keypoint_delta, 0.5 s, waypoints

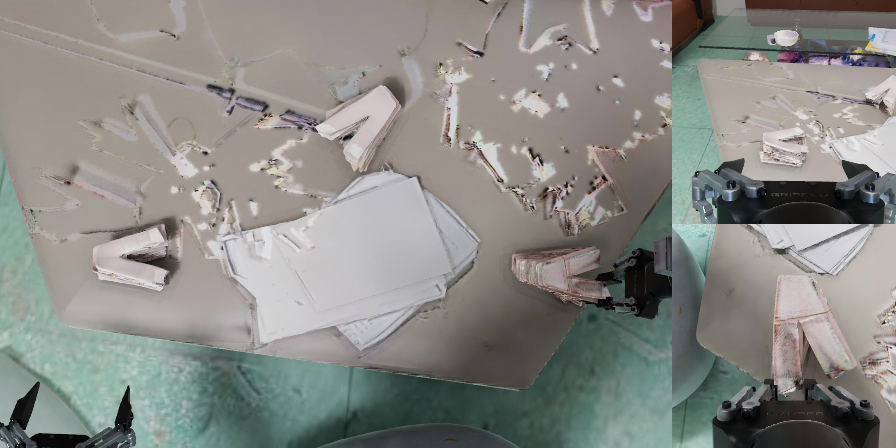R 369 1167 209, -40 92 3, 12 2 99, 24. L -293 968 68, 3 58 81, 100 0 -4, 103. Camera 1208, 0 97 26, 100 0 0

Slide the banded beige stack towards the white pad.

R492495496520507529514505482
